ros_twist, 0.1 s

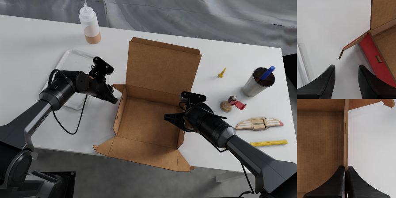R 269 -116 98, 24 -1 -97, -6 -100 0, 3. L 349 182 116, 39 -25 -89, -52 -86 2, 31. Camera -2 14 851, 42 2 -91, 14 -99 5

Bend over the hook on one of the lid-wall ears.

right_twist: {linear: {x: 0.000, y: 0.000, z: 0.000}, angular: {x: 0.00, y: 0.00, z: 0.00}}
right_gripper: {position: 0.000}
left_twist: {linear: {x: 0.023, y: -0.006, z: -0.045}, angular: {x: 0.02, y: -0.07, z: 0.01}}
left_gripper: {position: 0.030}
